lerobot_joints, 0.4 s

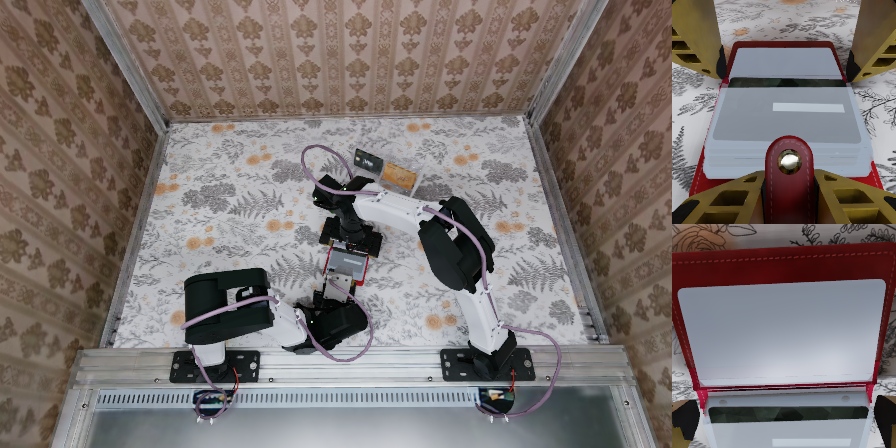R joints 46 122 93 -59 -1 62, 282 -8 33, 1 3 -100, -27 -96 -3, 93. L joints -78 106 30 29 -55 -40, 197 15 19, 88 -22 -42, -25 -97 -2, 21. Camera -166 -1 954, 49 3 -87, 0 -100 -3
{"right_j1.pos": 45.9, "right_j2.pos": 121.9, "right_j3.pos": 93.1, "right_j4.pos": -59.2, "right_j5.pos": -0.8, "right_j6.pos": 61.7, "right_grip.pos": 100, "left_j1.pos": -78.4, "left_j2.pos": 106.0, "left_j3.pos": 29.7, "left_j4.pos": 29.4, "left_j5.pos": -55.3, "left_j6.pos": -40.1, "left_grip.pos": 22}

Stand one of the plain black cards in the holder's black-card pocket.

{"right_j1.pos": 45.9, "right_j2.pos": 122.7, "right_j3.pos": 93.5, "right_j4.pos": -59.4, "right_j5.pos": -1.1, "right_j6.pos": 61.9, "right_grip.pos": 100, "left_j1.pos": -78.4, "left_j2.pos": 106.0, "left_j3.pos": 29.7, "left_j4.pos": 29.4, "left_j5.pos": -55.3, "left_j6.pos": -40.1, "left_grip.pos": 0}
